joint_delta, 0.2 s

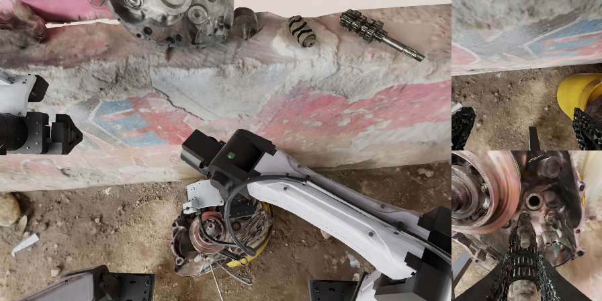R joints 56 108 97 -77 0 -46, 197 1 152, 1 3 -100, 98 21 2, 28. L joints 13 78 98 -84 6 11, 274 346 312, 44 -1 -90, 0 -100 1, 94. Camera 57 3 705, 44 3 -90, 3 -100 -2

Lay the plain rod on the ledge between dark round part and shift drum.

R502517495506500501499
